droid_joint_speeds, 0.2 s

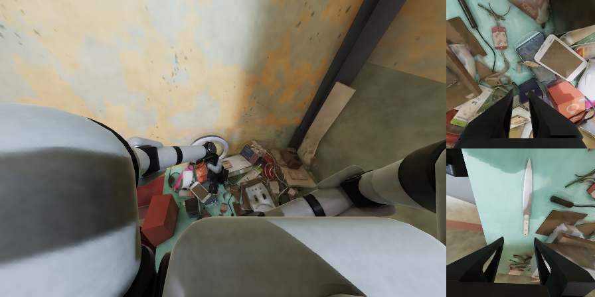R joints -35 27 -107 -108 -15 75 -30, 219 -73 86, 5 -17 -98, 94 34 -1, 56. L joints -44 21 -71 -66 -76 -48 -41, 442 83 106, -1 1 -100, 21 98 1, 26. Torso joints 440. Base. Camera 66 61 762, 70 -1 -72, 0 -100 1

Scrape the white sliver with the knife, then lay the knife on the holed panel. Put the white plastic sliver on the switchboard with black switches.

[0.06, -0.03, 0.03, 0.13, -0.02, -0.08, 0.02, 0.36, 0.11, -0.18, 0.08, 0.28, -0.29, 0.00, 0.18, 0.71, 0.000, 0.000, 0.000, 0.00]
